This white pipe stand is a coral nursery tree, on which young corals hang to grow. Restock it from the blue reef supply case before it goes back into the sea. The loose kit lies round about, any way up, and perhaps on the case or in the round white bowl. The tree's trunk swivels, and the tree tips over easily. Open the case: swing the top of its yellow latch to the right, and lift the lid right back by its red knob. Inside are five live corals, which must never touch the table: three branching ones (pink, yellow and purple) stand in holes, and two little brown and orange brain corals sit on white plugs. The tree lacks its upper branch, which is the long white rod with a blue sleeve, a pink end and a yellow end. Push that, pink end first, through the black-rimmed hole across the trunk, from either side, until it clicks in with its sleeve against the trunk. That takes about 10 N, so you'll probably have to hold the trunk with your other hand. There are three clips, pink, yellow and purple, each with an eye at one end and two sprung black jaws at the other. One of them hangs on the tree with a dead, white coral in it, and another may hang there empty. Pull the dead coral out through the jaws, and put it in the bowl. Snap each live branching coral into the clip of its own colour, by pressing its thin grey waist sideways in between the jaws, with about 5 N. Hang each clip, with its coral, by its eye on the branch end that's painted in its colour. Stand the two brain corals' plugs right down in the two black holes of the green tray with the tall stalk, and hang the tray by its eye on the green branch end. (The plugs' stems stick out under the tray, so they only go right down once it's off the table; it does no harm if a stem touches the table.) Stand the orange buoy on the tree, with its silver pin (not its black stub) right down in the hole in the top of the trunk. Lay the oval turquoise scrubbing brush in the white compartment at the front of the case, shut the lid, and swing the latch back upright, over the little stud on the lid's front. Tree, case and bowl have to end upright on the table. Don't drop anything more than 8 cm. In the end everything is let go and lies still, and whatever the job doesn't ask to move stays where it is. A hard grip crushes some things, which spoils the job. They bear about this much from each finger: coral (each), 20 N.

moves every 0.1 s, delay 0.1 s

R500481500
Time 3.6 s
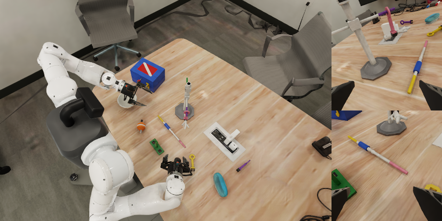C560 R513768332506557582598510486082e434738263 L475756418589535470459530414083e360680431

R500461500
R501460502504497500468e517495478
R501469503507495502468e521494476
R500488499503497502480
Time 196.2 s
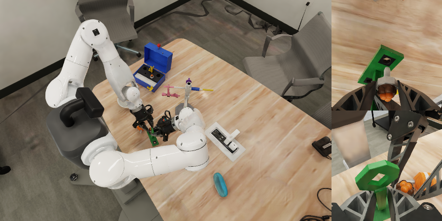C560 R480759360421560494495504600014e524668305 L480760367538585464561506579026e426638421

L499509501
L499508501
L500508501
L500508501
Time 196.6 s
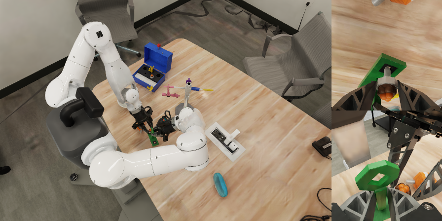C560 R480759360421560494495505600014e524668305 L479763367539585464562505579026e428641421

L499507501
L499506501
L500506501
L500507500
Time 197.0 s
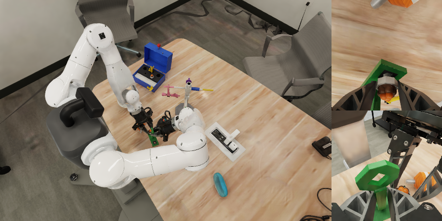C560 R480759360421560494495505600014e524668305 L479766367539585464562505579026e430643422

L500506501
L499503501
hold
hold
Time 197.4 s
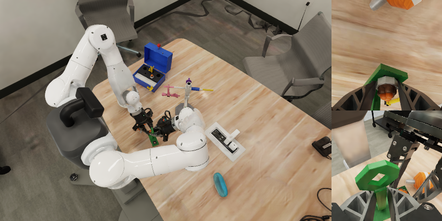C560 R480759360421560494495505600014e524668305 L479767367539585464562505579026e431644422

hold
L500501501500500500514
L500501500500500500508
hold
hold
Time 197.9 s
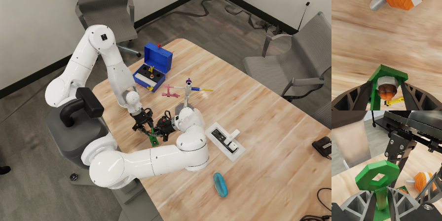C560 R480759360421560494495505600014e524668305 L479768367539585464562505579035e431644422

hold
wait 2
L497492504
L493484507
L489471510
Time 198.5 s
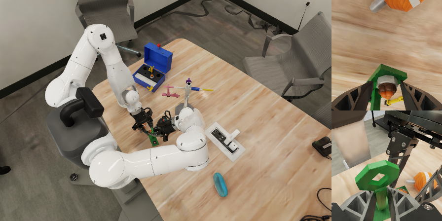C560 R480759360421560494495505600014e524668305 L478765368539585464562505579034e427641422

L487462511
L491469521500495500500
L494482531500490500500
L496492524500491500500
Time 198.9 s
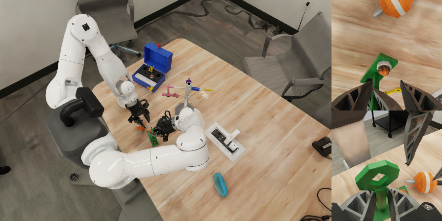C560 R480759360421560494495505600014e524668305 L474754375540585466558505581034e416632422

L497497524500490500516
L498501531500488501516
L499502535500487501509
L499502535501487500500
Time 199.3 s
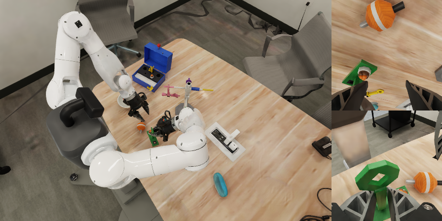C560 R480759360421560494495505600014e524668305 L473754386544585473545505589049e408631423

L498502536501486500500
L499501534500487500500
L500501535500487500500e483505506
L499502536500486500500
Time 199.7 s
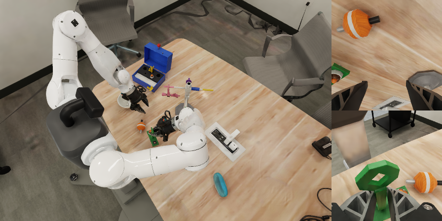C560 R480759360421560494495505600014e524668305 L473755400548586482529504596049e403632425

L499502535500486500500
L499502535501487500500
L499501537501486500500
L499501535500487500500
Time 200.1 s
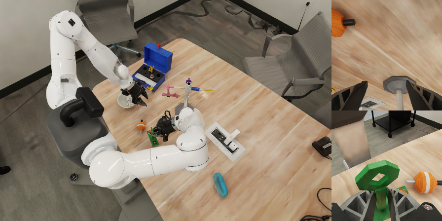C560 R480759360421560494495505600014e524668305 L473756414550586492510504599049e398634427

L499502535500487500500
L499502536501486500500
L498502534501487501500
L498503534500487501500
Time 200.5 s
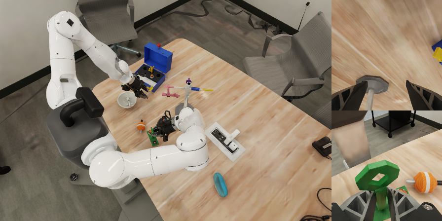C560 R480759360421560494495505600014e524668305 L473757429550586503491502600049e396635428

L498503536500486500500
L498503534500487500500
L498503534500487500500
L498503536500487500500
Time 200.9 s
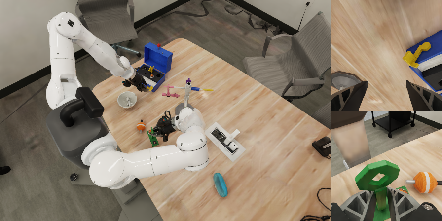C560 R480759360421560494495505600014e524668305 L472758443548587512472502596049e395637429

L499502533501488500500
L499502534501487500500
L500502533500487500500
L500501532500488500500
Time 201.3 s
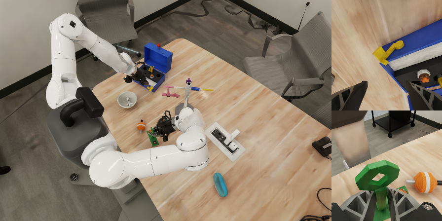C560 R480759360421560494495505600014e524668305 L471759457544587522455501589049e396640431

L501500519500493500500
L500501515500494500500
L500501516500494500500
L500501516500494500500
